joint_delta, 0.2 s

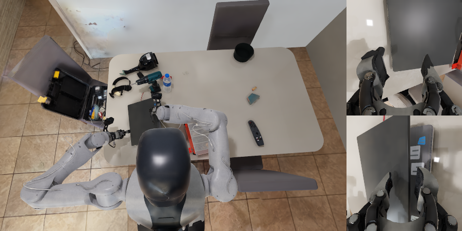R joints 21 -89 -44 -80 85 21 -4, 502 91 82, 43 42 -80, 11 -90 -42, 40. L joints 38 3 -18 -123 -35 13 -27, 334 277 109, 36 -47 -80, 11 -83 54, 58. Camera 55 -39 1241, 32 -1 -95, -5 -100 -1

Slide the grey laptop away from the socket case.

R514523507419516510452499 L474437472502533605474514
